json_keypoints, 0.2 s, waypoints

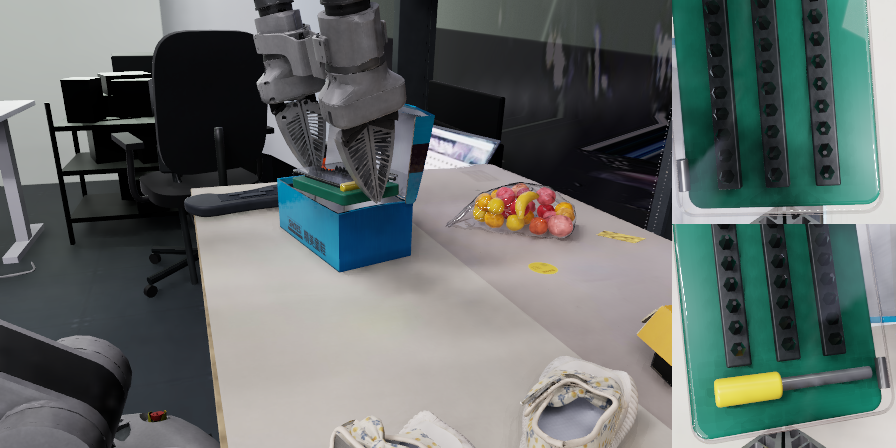R 527 -22 146, 20 20 -96, 92 29 25, 0. L 463 141 141, 21 -5 -98, -93 -33 -18, 0. Camera 372 -697 358, 14 93 -35, 99 -15 0
{"right": {"points": [503.5, -46.0, 261.4, 517.8, -24.8, 143.7, 536.2, -18.9, 148.7]}, "left": {"points": [438.3, 146.9, 257.9, 454.1, 138.0, 138.8, 472.7, 144.6, 142.5]}}

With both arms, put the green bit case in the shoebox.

{"right": {"points": [503.3, -8.0, 263.5, 516.4, 15.1, 146.0, 534.5, 21.9, 151.1]}, "left": {"points": [439.3, 170.1, 264.3, 458.3, 160.0, 145.9, 476.5, 167.2, 149.9]}}
